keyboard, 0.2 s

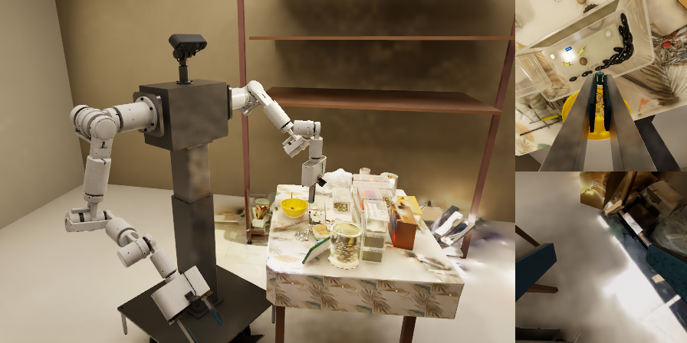R -149 815 854, 58 68 -44, -62 3 -79, 94. L 235 662 1456, -2 100 3, -54 1 -84, 6. Base. Camera 761, 0 34 94, 100 0 0

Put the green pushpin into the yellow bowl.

L> a39 r9 w23 i2 j2 x4
